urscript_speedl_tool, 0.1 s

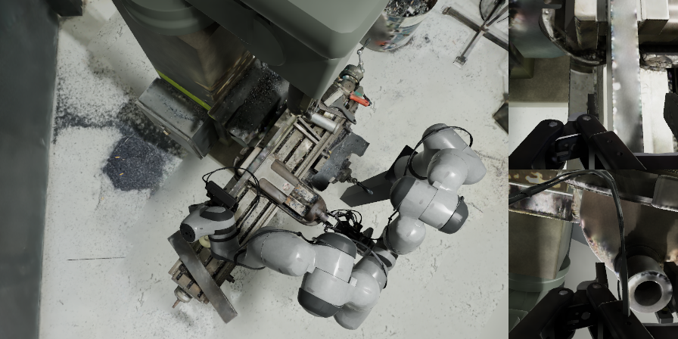R 310 1397 52, -79 0 61, -60 18 -78, 46. L -104 1321 138, 35 82 45, 79 0 -61, 53. Camera 1410, 0 98 18, 100 0 0

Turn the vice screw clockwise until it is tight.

speedl(in_tool([0.002, -0.004, 0.001, 0.00, 0.00, 0.00]), a=5) # right
rq_move(120) # right
speedl(in_tool([0.000, 0.000, 0.000, 0.00, 0.00, 0.00]), a=5) # left
rq_move(98) # left
